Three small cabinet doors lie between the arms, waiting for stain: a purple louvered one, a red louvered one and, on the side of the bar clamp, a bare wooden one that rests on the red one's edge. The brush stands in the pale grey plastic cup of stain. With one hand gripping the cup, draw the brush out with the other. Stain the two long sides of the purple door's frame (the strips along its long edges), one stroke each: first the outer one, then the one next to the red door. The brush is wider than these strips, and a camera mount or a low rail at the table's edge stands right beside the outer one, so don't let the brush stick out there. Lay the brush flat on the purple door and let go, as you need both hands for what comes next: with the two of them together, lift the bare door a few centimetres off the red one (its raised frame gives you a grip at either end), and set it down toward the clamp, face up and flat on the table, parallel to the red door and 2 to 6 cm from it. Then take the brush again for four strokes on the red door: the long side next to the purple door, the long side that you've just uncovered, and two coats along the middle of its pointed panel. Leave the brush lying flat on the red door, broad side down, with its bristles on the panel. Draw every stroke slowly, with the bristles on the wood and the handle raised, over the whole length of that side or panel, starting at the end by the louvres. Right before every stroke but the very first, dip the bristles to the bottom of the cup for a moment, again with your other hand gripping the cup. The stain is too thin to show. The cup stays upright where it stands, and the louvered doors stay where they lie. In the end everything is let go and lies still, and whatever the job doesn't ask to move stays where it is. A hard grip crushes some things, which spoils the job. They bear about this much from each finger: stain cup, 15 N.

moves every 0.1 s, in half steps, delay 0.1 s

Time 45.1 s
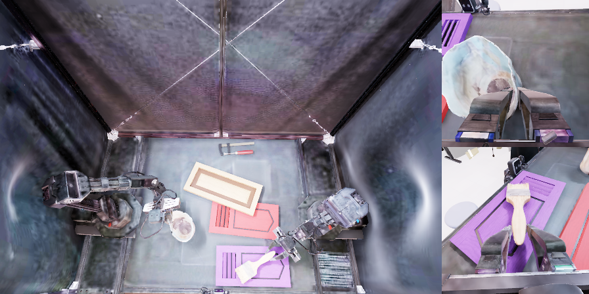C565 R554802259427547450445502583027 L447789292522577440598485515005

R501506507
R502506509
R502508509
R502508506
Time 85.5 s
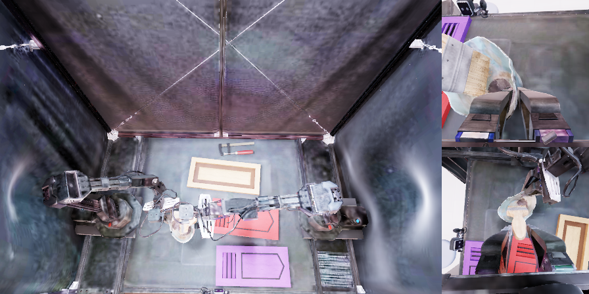C565 R476752289445583496492500600027 L447788292520577439598484513005

R570420470510518518490
R556446466510514515490
R557466468512512516490
R564484475512516519490
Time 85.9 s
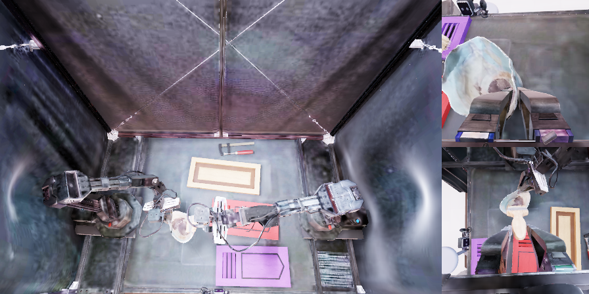C565 R487742286440579507504495600027 L447788292520577439598484513005

R569488478511512525490
R568492477513506526490
R566498487510504526490
R566504492507500526490
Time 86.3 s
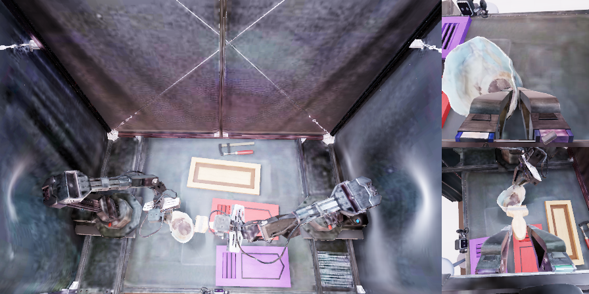C565 R499743283432571517515490598027 L447788292520577439598484513005

R563510495504496526490
R561518499504494526490
R552536502503492521490
R544550501502490517490
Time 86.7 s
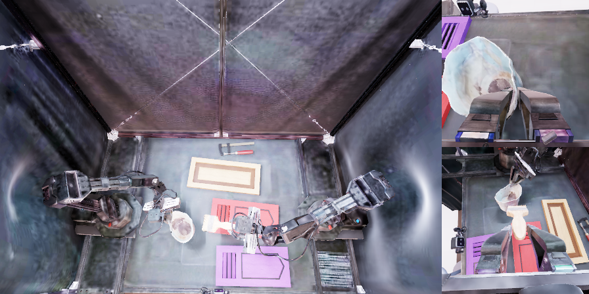C565 R512748283422560519517491598027 L447788292520577439598484513005

R527538500501490510490
R508544500500490503490
R499558501499492499490
R494552505
